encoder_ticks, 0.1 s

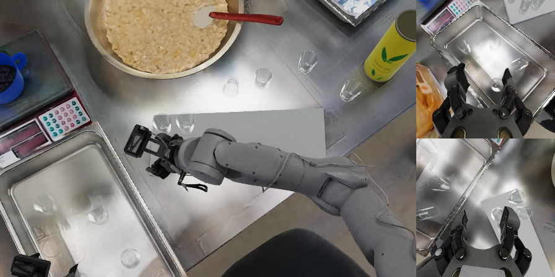R joints -34 -74 40 -96 -50 16 77, 509 19 162, 49 39 -78, 62 -79 -1, 76. L joints 98 -52 -119 -118 30 -44 -63, 393 336 184, 62 -49 -62, -67 -73 -10, 77. Camera 194 53 1194, 27 -16 -95, -51 -86 0
1659,1211,2507,960,1480,2234,2919,76,3161,1452,694,704,2386,1545,1326,77

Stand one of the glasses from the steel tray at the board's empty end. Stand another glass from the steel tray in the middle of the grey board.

1700,1169,2448,1016,1506,2252,2902,76,3174,1490,709,715,2375,1534,1332,76
